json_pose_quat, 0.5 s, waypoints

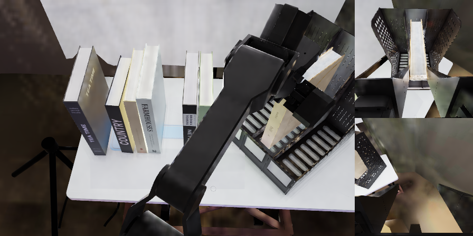R 358 -255 288, 76 -1 -65, -2 -100 -1, 86. L 540 215 259, 66 -22 -72, -31 -95 0, 27. Camera 106 180 736, 44 33 -84, 56 -83 -3
{"right": {"position": [0.358, -0.255, 0.288], "rotation": [0.002, -0.907, 0.012, -0.421], "gripper": 0.086}, "left": {"position": [0.540, 0.215, 0.259], "rotation": [0.061, 0.915, -0.146, 0.371], "gripper": 0.027}}

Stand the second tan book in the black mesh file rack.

{"right": {"rotation": [0.001, -0.907, 0.012, -0.422]}, "left": {"position": [0.543, 0.215, 0.242], "rotation": [0.062, 0.916, -0.146, 0.368], "gripper": 0.000}}
